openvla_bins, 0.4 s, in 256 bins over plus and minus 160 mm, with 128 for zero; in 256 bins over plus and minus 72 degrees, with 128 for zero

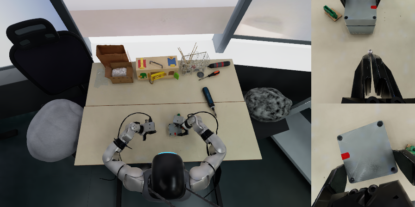R 140 162 1004, -50 39 78, -5 -90 42, 75. L -6 174 965, 74 24 63, 6 91 -42, 3. Camera 1040, -1 -41 -91

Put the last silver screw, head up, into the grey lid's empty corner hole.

128 128 128 128 128 128 219 169 107 139 134 160 99 0
